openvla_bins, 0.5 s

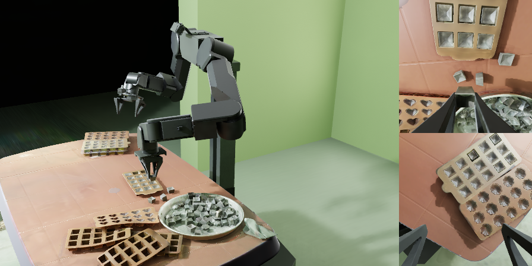R -344 -94 2176, -20 98 -8, -90 -15 41, 99. L -173 152 1656, 2 95 32, 89 -16 43, 22. Base. Camera 810, 0 -94 -34

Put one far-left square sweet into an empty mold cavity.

128 128 128 128 128 128 253 82 99 217 128 132 131 40 128 128 128
